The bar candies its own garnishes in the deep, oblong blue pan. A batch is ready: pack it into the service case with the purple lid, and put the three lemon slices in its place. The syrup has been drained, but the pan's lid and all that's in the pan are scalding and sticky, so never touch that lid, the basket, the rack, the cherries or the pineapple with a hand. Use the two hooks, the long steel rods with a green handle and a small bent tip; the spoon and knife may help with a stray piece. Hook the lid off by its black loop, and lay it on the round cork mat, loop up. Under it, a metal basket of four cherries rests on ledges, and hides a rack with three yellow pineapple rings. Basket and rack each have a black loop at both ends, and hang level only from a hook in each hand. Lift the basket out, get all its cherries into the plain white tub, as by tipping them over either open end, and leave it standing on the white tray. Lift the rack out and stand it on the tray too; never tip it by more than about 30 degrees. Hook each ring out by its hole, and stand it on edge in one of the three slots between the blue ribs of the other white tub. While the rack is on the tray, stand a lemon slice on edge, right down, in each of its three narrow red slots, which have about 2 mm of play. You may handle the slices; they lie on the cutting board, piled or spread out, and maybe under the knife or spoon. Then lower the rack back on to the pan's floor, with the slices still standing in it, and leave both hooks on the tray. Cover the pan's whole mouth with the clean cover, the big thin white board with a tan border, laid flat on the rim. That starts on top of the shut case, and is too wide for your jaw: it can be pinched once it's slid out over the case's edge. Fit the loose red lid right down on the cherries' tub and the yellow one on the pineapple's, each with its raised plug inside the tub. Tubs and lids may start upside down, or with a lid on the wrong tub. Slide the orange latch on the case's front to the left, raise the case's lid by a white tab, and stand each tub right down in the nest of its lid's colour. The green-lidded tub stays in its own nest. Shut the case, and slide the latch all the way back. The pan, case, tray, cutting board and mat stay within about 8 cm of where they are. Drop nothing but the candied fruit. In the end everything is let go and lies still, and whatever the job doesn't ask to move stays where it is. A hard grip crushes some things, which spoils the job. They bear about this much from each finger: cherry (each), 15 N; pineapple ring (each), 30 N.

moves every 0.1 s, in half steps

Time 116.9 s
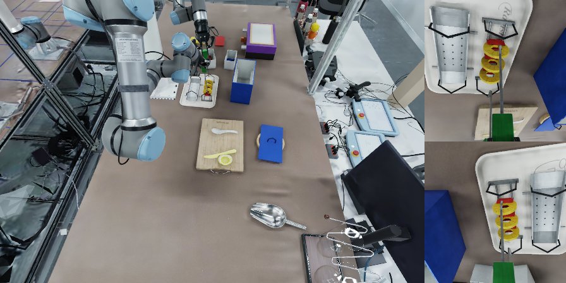C555 R487691507527579555404514526026 L490692531515570430599488509026

R500444502 L502444500
R500466502 L502466500
R502482502 L502480500
R502490502 L502488500
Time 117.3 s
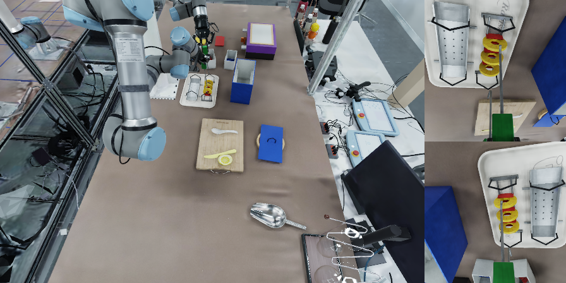C555 R487685507527579555404514526026 L490686531515570430599488509026

R502492502 L502492500
R502494500 L502494500
R502494500 L502496500
R502494500
